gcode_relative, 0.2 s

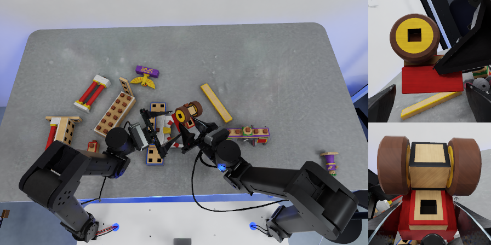R 312 -18 157, 77 64 -5, 57 -71 -42, 52. L 312 22 151, 42 -91 5, -82 -40 -42, 77. Camera 5 -8 847, 41 0 -91, -1 -100 0

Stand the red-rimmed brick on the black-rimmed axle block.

T1 G91 G1 X-0.4 Y0.5 Z-0.4 A0.1 B0.2 C0.2 S10.2
T2 G91 G1 X-8.9 Y26.7 Z1.7 A0.2 B1.3 C1.0 S77.1
